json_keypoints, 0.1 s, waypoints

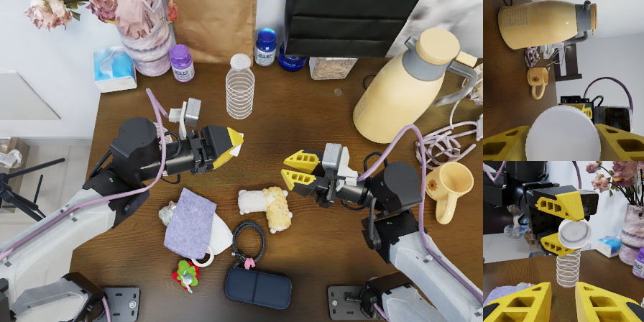R 232 -101 242, 30 95 3, 95 -30 3, 17. L 277 0 250, 30 -94 -14, -7 -17 98, 42. Camera 1 1 852, 37 -2 -93, -1 -100 2
{"right": {"points": [196.9, -215.6, 239.3, 214.9, -95.5, 241.8, 250.1, -106.5, 243.0]}, "left": {"points": [240.8, 113.2, 266.4, 275.1, -5.1, 280.1, 279.3, 5.3, 219.2]}}

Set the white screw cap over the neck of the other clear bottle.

{"right": {"points": [187.2, -242.9, 229.3, 184.8, -118.0, 228.0, 252.4, -136.3, 227.0]}, "left": {"points": [234.6, 151.5, 302.1, 264.0, 35.3, 272.8, 272.7, 64.3, 223.5]}}
